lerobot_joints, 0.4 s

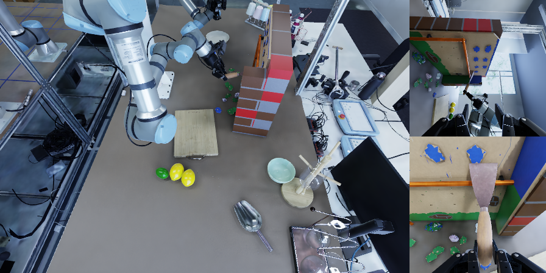R joints 25 -64 124 -101 68 80, 477 -197 254, 63 -10 -77, -15 -99 0, 29. L joints -44 -95 -89 -221 -100 -120, 429 304 352, 34 -94 3, 0 4 100, 54. Camera 420 -1129 1000, -3 58 -82, 100 6 1
{"right_j1.pos": 25.2, "right_j2.pos": -64.5, "right_j3.pos": 123.6, "right_j4.pos": -100.9, "right_j5.pos": 68.0, "right_j6.pos": 79.5, "right_grip.pos": 34, "left_j1.pos": -43.6, "left_j2.pos": -95.0, "left_j3.pos": -89.1, "left_j4.pos": -221.3, "left_j5.pos": -100.0, "left_j6.pos": -119.9, "left_grip.pos": 62}

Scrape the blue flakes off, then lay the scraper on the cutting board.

{"right_j1.pos": 23.5, "right_j2.pos": -64.7, "right_j3.pos": 125.7, "right_j4.pos": -102.8, "right_j5.pos": 63.6, "right_j6.pos": 80.6, "right_grip.pos": 0, "left_j1.pos": -43.6, "left_j2.pos": -95.0, "left_j3.pos": -89.2, "left_j4.pos": -221.3, "left_j5.pos": -100.0, "left_j6.pos": -119.9, "left_grip.pos": 63}
